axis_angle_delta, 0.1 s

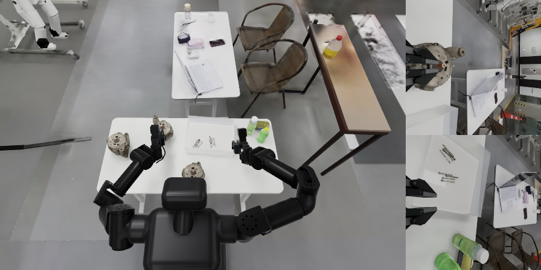R 524 -284 213, 70 11 -71, 15 -99 0, 18. L 611 185 200, 88 2 -47, 2 -100 0, 9. Camera -107 -46 1430, 49 -3 -87, -1 -100 3

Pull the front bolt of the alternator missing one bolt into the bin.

right position: 0.0 0.0 0.0; rotation: 0.07 -0.33 -0.94 0.1; gripper: 1.8
left position: 0.0 0.3 0.1; rotation: 0.53 -0.37 0.76 0.3; gripper: 0.0
